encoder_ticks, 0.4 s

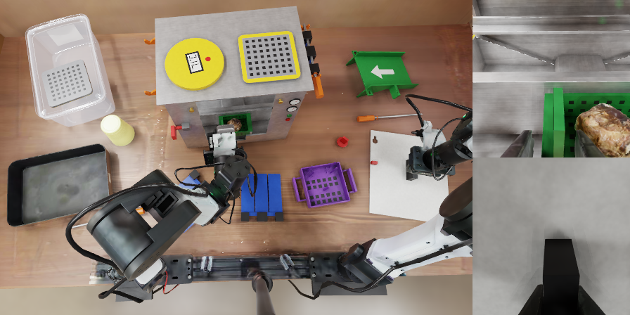R joints -40 110 69 -48 -1 -31, 255 -470 26, 1 0 -100, -17 -99 0, 14. L joints -47 108 29 55 -48 -17, 353 69 86, 96 8 -28, 8 -100 -1, 25. Camera 64 30 783, 30 0 -96, -2 -100 -1
1587,3304,2836,1499,2041,1692,14,1509,3279,2374,2678,1503,1858,25

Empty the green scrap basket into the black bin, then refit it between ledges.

1587,3304,2836,1499,2041,1692,0,1522,3286,2397,2681,1507,1873,24
